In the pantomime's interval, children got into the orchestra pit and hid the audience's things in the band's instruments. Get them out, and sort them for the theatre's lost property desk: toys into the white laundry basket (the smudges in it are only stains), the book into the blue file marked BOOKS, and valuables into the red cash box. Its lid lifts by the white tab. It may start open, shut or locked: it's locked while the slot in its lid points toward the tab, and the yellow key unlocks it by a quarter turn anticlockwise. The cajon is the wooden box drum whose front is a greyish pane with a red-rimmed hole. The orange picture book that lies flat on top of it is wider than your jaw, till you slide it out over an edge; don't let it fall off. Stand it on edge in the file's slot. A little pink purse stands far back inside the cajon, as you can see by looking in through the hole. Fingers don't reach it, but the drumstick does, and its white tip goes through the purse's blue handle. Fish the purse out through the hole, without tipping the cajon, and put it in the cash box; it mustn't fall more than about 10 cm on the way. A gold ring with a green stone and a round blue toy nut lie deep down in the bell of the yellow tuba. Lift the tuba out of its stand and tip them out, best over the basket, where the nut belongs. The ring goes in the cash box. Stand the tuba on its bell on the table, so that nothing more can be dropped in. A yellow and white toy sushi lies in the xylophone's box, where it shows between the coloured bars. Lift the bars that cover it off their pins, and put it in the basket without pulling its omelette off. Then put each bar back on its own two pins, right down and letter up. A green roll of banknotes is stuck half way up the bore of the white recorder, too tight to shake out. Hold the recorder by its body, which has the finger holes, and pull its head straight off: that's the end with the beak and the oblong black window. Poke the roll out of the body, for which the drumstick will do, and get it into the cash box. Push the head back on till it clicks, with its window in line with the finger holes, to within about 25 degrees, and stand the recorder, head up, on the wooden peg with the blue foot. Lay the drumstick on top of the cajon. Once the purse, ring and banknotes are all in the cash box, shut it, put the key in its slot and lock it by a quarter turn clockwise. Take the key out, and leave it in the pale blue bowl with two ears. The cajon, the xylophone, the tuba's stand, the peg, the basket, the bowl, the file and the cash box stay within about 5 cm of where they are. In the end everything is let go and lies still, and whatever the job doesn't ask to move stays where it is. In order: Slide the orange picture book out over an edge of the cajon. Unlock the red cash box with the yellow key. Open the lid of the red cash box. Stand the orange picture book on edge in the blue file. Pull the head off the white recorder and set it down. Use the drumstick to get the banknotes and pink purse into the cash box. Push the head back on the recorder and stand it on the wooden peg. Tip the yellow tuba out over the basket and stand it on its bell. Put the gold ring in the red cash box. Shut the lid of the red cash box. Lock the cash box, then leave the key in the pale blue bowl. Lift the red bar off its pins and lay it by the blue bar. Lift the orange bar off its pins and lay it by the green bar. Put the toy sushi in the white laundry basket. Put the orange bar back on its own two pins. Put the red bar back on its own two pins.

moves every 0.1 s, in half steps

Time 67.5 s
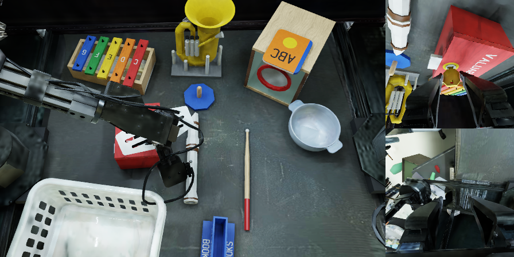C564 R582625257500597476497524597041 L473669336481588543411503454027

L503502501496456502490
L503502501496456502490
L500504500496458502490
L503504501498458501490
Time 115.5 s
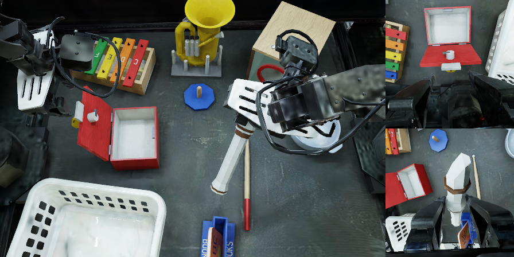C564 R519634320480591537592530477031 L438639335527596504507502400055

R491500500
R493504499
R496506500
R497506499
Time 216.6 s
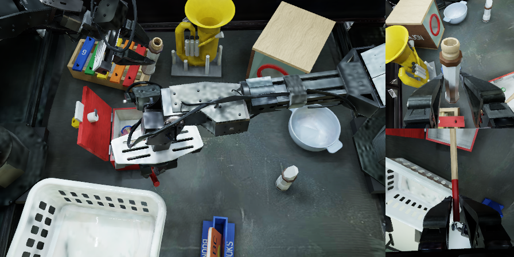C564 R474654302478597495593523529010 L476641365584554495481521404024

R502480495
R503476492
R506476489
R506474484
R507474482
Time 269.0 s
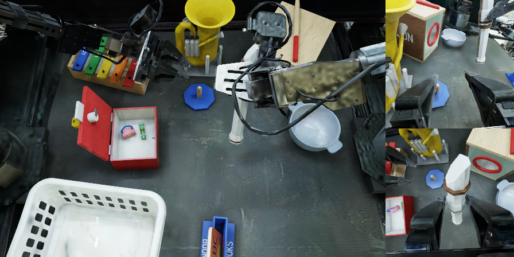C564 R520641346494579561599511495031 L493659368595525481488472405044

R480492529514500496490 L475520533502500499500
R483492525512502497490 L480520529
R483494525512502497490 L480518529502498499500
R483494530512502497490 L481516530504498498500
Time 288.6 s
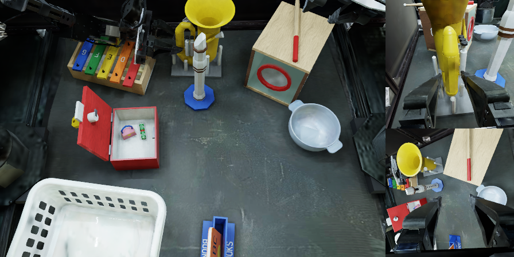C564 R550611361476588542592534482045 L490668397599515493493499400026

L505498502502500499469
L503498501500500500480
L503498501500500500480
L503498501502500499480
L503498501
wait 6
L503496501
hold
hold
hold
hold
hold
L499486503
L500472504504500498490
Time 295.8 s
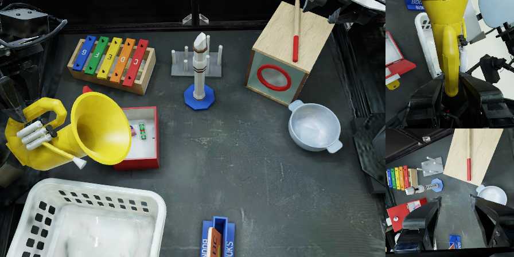C564 R550611361476588542592534482045 L430619313534569436467445423021

L455536448491516528490
L453536449489516529490
L453536449489516529490
L454542451489516529490
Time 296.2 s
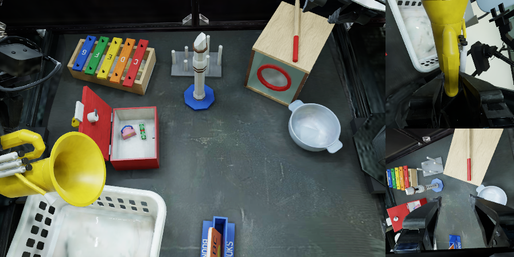C564 R550611361476588542592534482045 L421624303518570431469438428021

L453548453492516530490
L458546460493514527490
L474534472494510520490
L485534481495508518490
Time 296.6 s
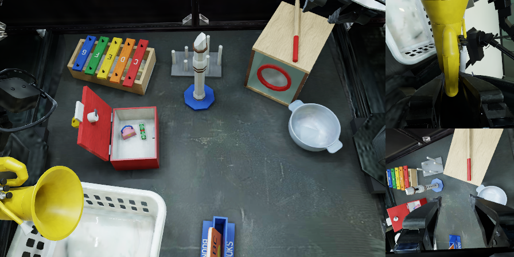C564 R550611361476588542592534482045 L413630296504570429471433432021

L490536487497506517490
L491538489497504517490
L491534491496504515490
L494528492497504512490
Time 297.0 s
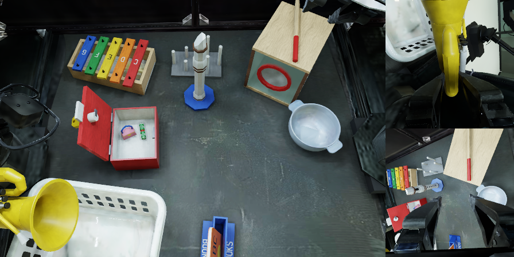C564 R550611361476588542592534482045 L410635294498571429473431432021

L497524493496504511490
L497522493496504511490
L498522495496502511490
L498522495497502512490
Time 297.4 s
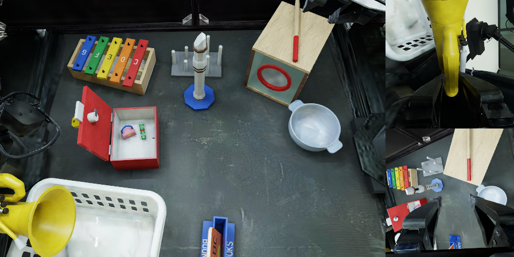C564 R550611361476588542592534482045 L409638293495570429474431433021

L498520495497502512490
L500514496498502510490
L504510498497502508490
L504508500497500508490
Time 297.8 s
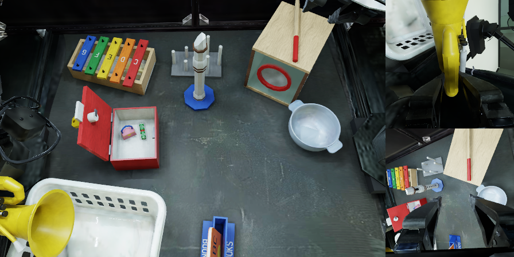C564 R550611361476588542592534482045 L408639293494571430474431433021

L506508499497500508490
L504508500496500506490
L506506499494500507490
L504504500496500506490
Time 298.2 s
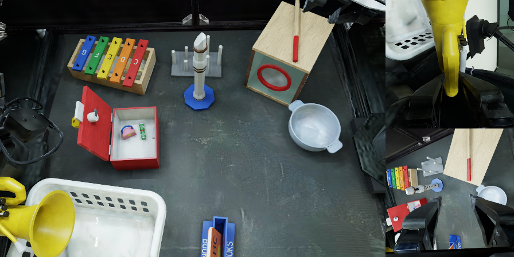C564 R550611361476588542592534482045 L408640293492570429475430433021

L504502498
hold
hold
hold
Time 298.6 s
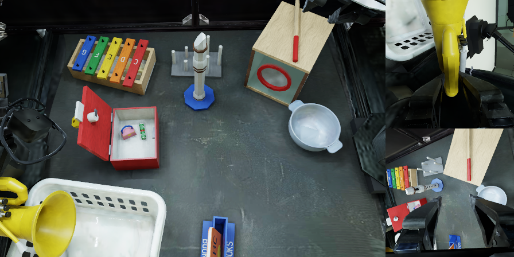C564 R550611361476588542592534482045 L409640292492569428477429434021

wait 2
L500498500500500504490
L503496501502500510490
L506492499504502518490
L511488500505502522490
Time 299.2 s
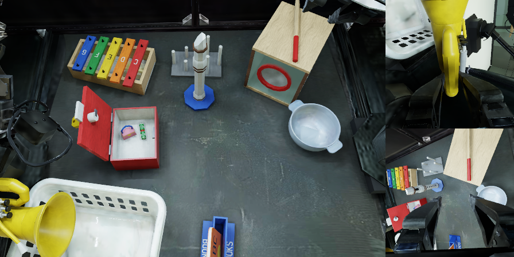C564 R550611361476588542592534482045 L409640292486568428483427434021

L513484501505502526490
L514484502507502525490
L514484502507502525490
L514486502506502524490
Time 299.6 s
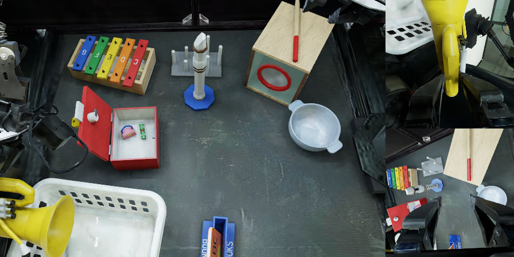C564 R550611361476588542592534482045 L411638292474566430495426432021

L516486502506502524490
L515486500506502524490
L515488500507502525490
L515490500507502525490
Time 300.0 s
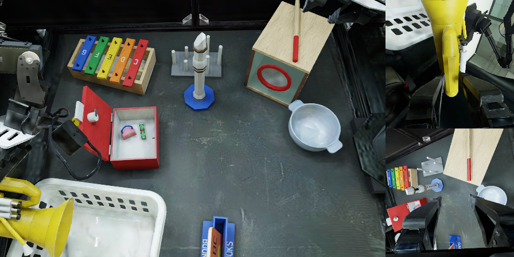C564 R550611361476588542592534482045 L414637292463562431508428431021

L520492500507502525490
L520492500506502524490
L520494500506502524490
L522494499506502524490
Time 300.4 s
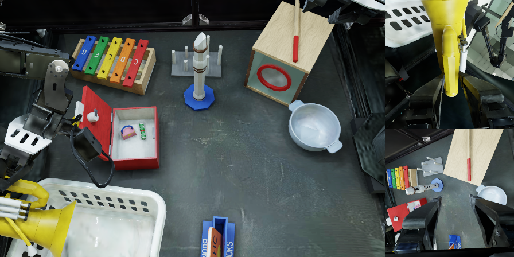C564 R550611361476588542592534482045 L417637292452556433520432429021

L522494499506502524490
L523494497506502524490
L523494497504502524490
L523494497504502524490
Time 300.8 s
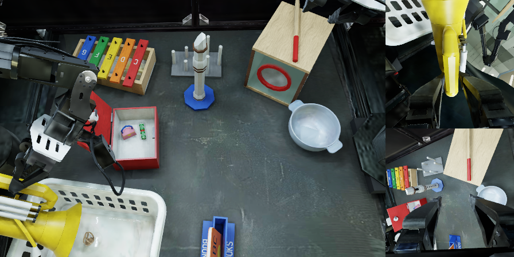C564 R550611361476588542592534482045 L421637291443549434531438428021

L525494498504500524490
L525494498507502525490
L525492498506502524490
L525492498506502524490
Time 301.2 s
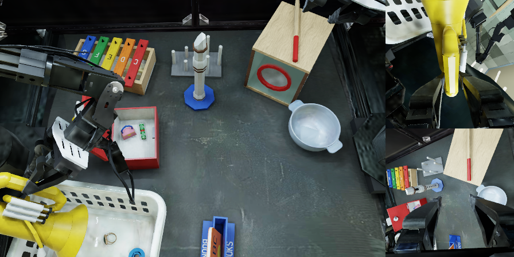C564 R550611361476588542592534482045 L426638291435539435541446426021

L525490498505502522490
L521490497504502520490
L516492497505502515490
L514492498504502514490
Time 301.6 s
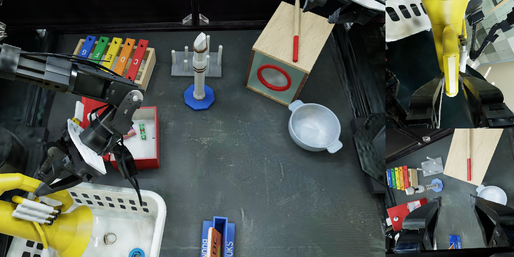C564 R550611361476588542592534482045 L430638290430531435548454426021

L514490498503502512490
L514490498503502512490
L510490498504502509490
L504490498
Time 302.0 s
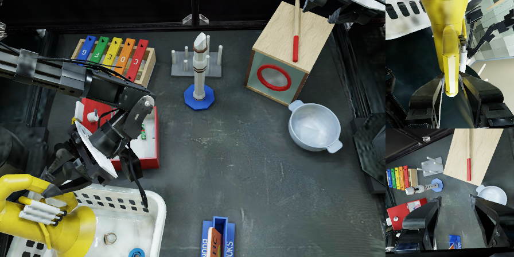C564 R550611361476588542592534482045 L432638290428526435552458425021

L500488500
L498488501
L496490502
L498492501
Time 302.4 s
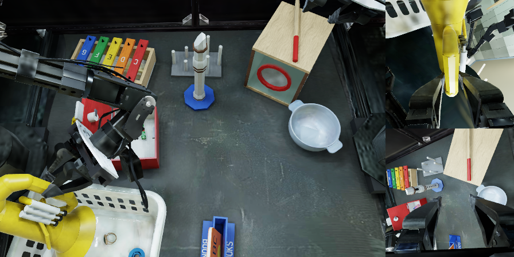C564 R550611361476588542592534482045 L432637290428526436552459425021

L496492502
L498494501
hold
hold
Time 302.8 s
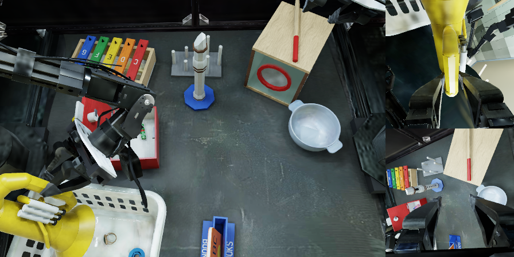C564 R550611361476588542592534482045 L432637290428527436551459424021

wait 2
L508482499497496499490
L516464497497492499490
L534432498495482498490
L549412496493476499490
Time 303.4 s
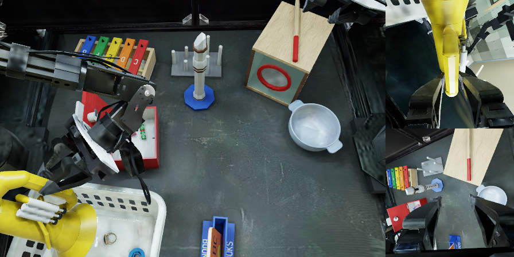C564 R550611361476588542592534482045 L435629289431527433555459427021

L573414496489468500490
L589426493490464502490
L595454493492466506490
L595474493492468508490
